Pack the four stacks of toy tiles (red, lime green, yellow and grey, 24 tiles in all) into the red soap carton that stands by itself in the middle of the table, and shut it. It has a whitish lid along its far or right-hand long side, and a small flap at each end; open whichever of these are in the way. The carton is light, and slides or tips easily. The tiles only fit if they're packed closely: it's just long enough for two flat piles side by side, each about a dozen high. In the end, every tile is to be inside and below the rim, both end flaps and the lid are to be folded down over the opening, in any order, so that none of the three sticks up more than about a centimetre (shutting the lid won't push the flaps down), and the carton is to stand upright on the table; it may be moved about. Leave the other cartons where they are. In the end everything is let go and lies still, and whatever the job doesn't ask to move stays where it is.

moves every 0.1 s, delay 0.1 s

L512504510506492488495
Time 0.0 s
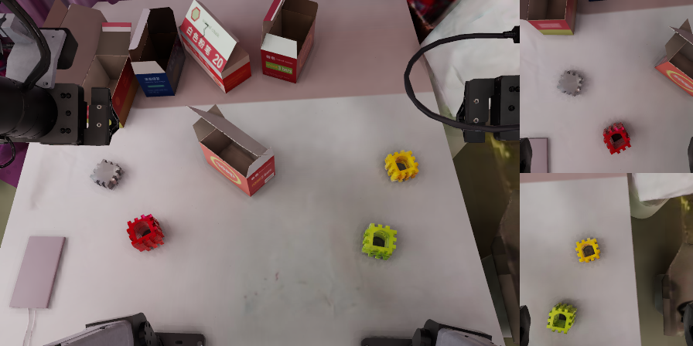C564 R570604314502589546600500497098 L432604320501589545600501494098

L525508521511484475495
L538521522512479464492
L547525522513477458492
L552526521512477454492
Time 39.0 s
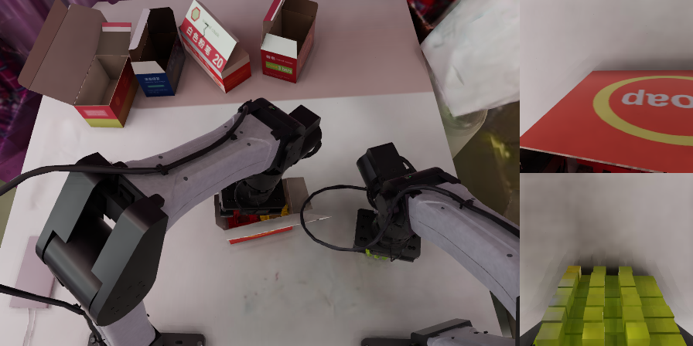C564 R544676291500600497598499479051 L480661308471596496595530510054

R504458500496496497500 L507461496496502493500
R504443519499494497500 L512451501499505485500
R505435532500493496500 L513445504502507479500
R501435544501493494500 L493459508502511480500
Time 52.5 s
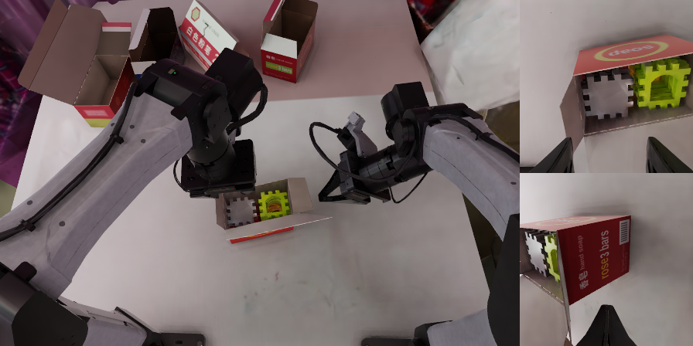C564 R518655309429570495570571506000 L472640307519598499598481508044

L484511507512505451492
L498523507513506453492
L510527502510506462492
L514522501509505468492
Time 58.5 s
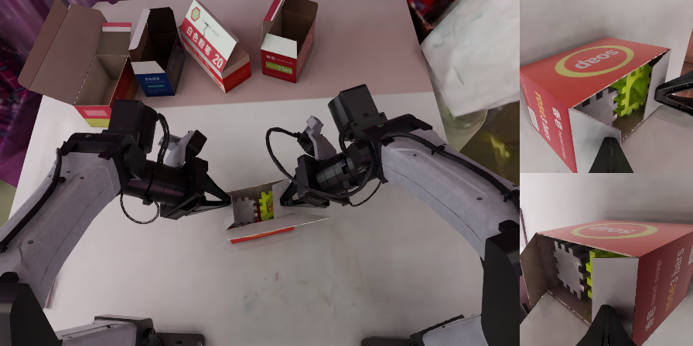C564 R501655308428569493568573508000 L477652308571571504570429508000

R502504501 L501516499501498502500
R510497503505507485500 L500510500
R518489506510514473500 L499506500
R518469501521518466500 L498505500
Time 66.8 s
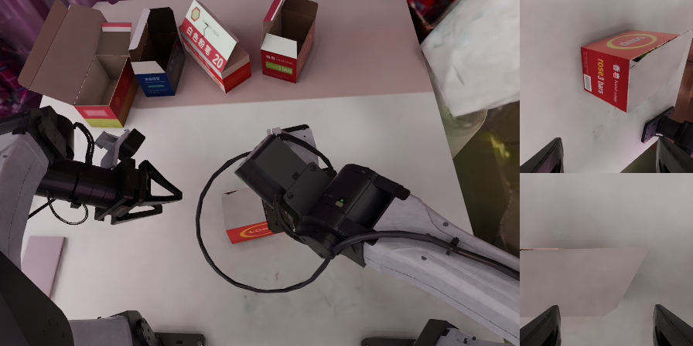C564 R506639305490586551598499522060 L454644305570572505571430507059

R499498500
R499498500
R499498500
R499498500
R500498500
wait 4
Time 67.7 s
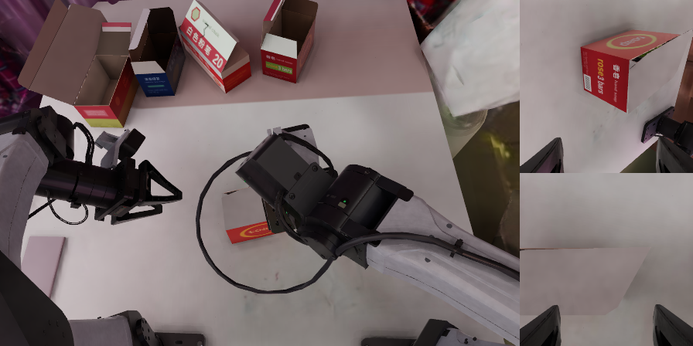C564 R506638305489585551598499522060 L454644305570572505571430507059

hold
hold
hold
hold
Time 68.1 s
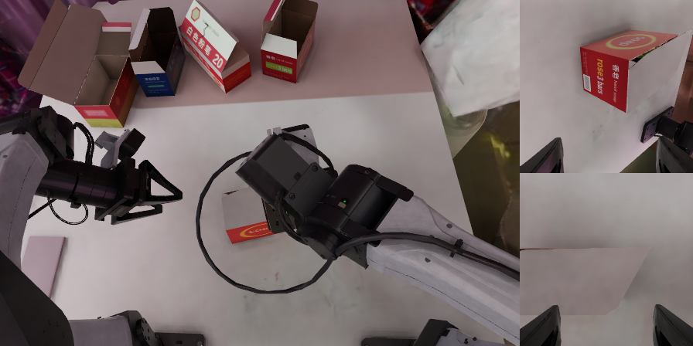C564 R506638305489585551597499522060 L454644305570571505571430507059

hold
hold
hold
hold
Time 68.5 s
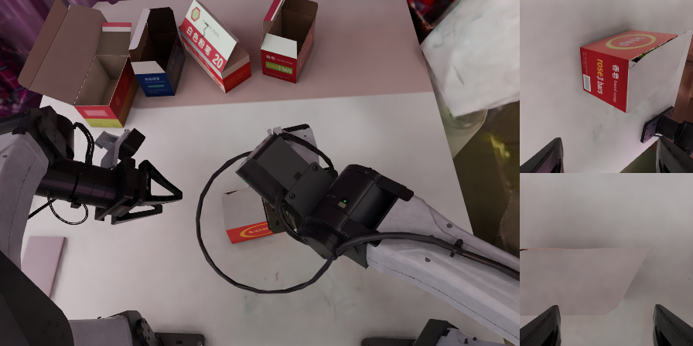C564 R506638305489585551598499522060 L454644305570571505571430507059

hold
hold
hold
hold
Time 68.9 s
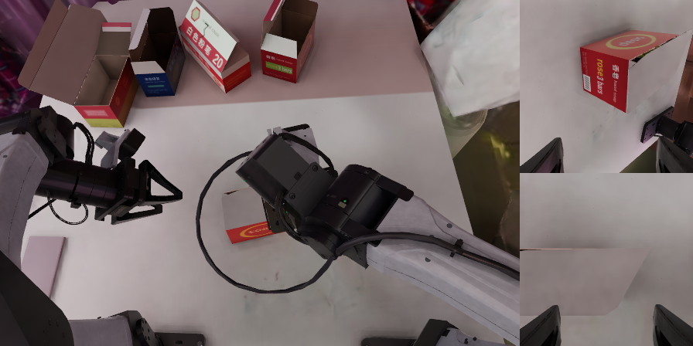C564 R506638305489585551598499522060 L454644305570571505571430507059

done
